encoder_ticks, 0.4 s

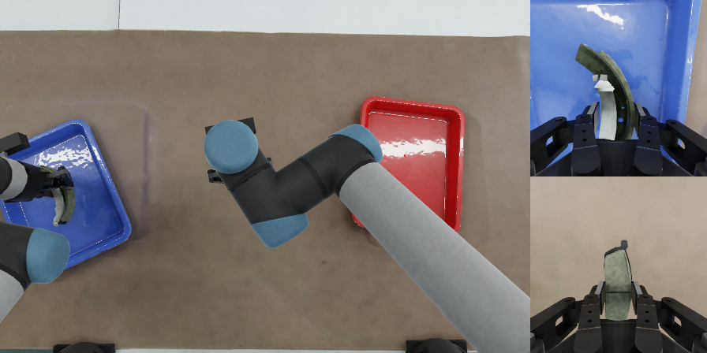R joints -147 -63 95 -121 -90 21, 453 38 95, 0 0 -100, 20 -98 0, 29. L joints -192 -86 130 -133 -90 -35, 429 461 78, 0 1 -100, 40 -92 -1, 38. Camera 342 -5 849, 14 -1 -99, -1 -100 1
372,1331,3126,667,1024,2288,29,-132,1064,3527,531,1026,1647,38

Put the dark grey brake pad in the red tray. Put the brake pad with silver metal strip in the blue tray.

327,1314,3154,655,1023,2264,0,-131,1062,3527,531,1027,1647,0
